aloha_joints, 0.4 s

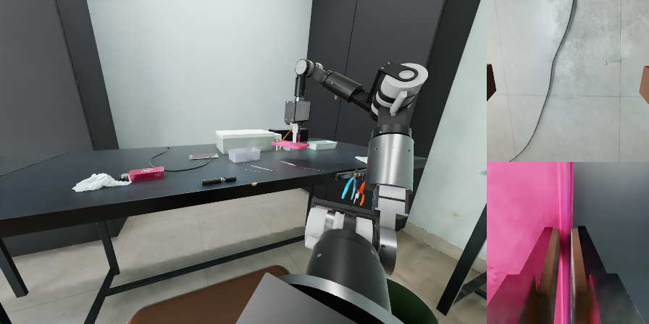R joints 87 52 -82 -52 134 120 -9, 317 -785 89, 0 -1 -100, -18 -98 1, 6. L joints -44 39 4 -116 -113 100 -24, 492 470 -85, 28 4 -96, -64 -74 -21, 74. Torso joints 135. Base. Head -56 17. Camera 96 -35 208, 53 -79 -29, -83 -56 0
[-0.774, 0.689, 0.063, -2.021, -1.975, 1.750, -0.419, 1.00, 1.514, 0.916, -1.437, -0.914, 2.344, 2.090, -0.163, 0.08, 0.135, 0.000, 0.000, 0.000, -0.980, 0.300]

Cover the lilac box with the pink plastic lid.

[-0.774, 0.689, 0.063, -2.020, -1.975, 1.750, -0.419, 1.00, 1.325, 0.988, -1.348, -0.790, 2.401, 2.059, -0.524, 0.00, 0.135, 0.000, 0.000, 0.000, -0.977, 0.300]
